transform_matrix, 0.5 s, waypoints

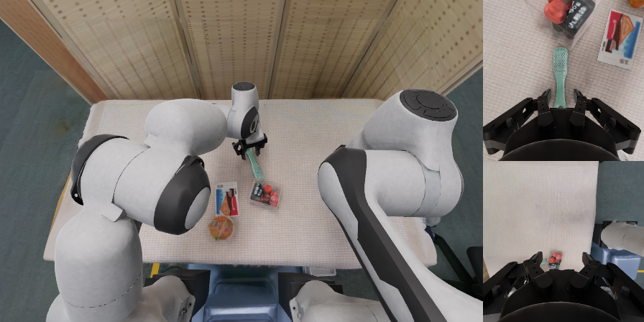R 320 -248 304, -3 1 -100, -100 1 3, 85. L 534 -22 32, -25 -8 -97, -35 94 1, 49. Camera 132 -14 878, 40 3 -92, 3 -100 -2
right matrix: -0.008 -0.999 -0.031 0.320 -1.000 0.008 0.015 -0.248 -0.015 0.031 -0.999 0.304; gripper: 0.085
left matrix: -0.905 -0.346 -0.246 0.534 -0.337 0.938 -0.079 -0.022 0.258 0.011 -0.966 0.032; gripper: 0.049

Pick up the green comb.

left matrix: -0.909 -0.342 -0.237 0.541 -0.330 0.940 -0.089 -0.025 0.253 -0.002 -0.967 0.024; gripper: 0.000
